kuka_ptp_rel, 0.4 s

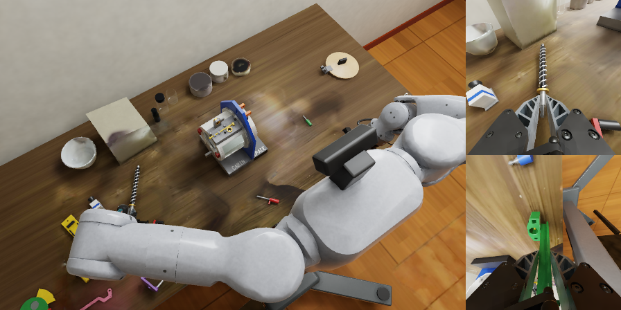R joints -5 20 -46 -123 -163 0 -37, 156 -252 84, 11 55 -83, -98 21 1, 16. L joints 175 41 -88 -79 -102 -39 -10, 404 389 25, 60 -33 -72, -57 -81 -10, 10. Camera -34 286 1134, 35 -23 -91, -56 -83 0

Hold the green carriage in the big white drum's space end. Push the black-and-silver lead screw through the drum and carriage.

R: PTP_REL {A1 -2.47, A2 -0.73, A3 1.74, A4 0.14, A5 0.62, A6 0.47, A7 1.01}
R: GRIP(0.0)
L: PTP_REL {A1 -0.08, A2 -1.12, A3 -1.06, A4 -0.05, A5 1.58, A6 0.95, A7 0.25}
L: GRIP(0.0)
